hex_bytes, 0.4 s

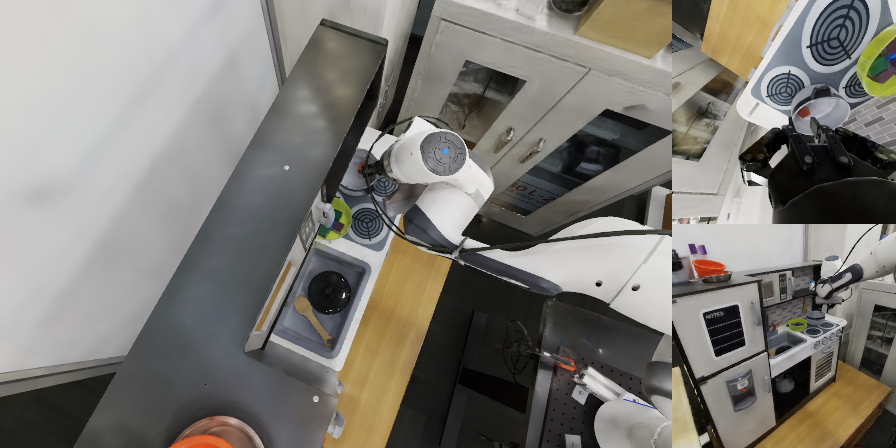R 114 745 389, -14 90 40, -96 -2 -28, 34. Camera 841, 0 95 30, 100 0 0

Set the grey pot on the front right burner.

79E7AE8198487DB7FC9C9
